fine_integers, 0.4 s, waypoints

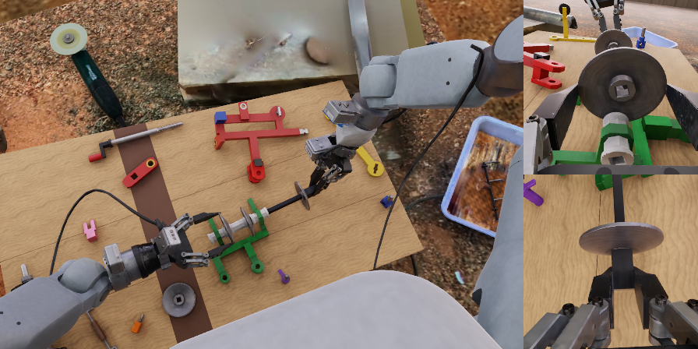R 353 -209 175, -30 53 -80, 95 7 -30, 17. L 333 6 206, 6 -98 -17, -99 -8 11, 72. Camera 101 9 1213, 30 -11 -95, -35 -94 0
35337,-20885,17521,-17856,-17577,-2232,1694,33283,642,20642,14377,-12048,10894,7150

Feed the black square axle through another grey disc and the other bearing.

35316,-20908,17526,-17857,-17577,-2236,0,33392,686,19437,14346,-12043,10917,3094
